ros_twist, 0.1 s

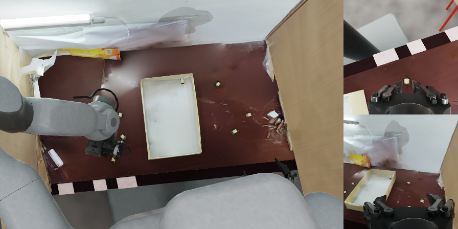R 125 -219 222, 85 13 -51, 14 -99 -2, 89. L 255 171 25, -28 6 -96, 44 90 -7, 24. Camera 123 16 1340, 16 -4 -99, -23 -97 0

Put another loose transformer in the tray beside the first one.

right_twist: {linear: {x: 0.000, y: 0.000, z: 0.000}, angular: {x: 0.00, y: 0.00, z: 0.00}}
right_gripper: {position: 0.089}
left_twist: {linear: {x: -0.010, y: 0.002, z: -0.033}, angular: {x: 0.00, y: 0.00, z: 0.00}}
left_gripper: {position: 0.024}
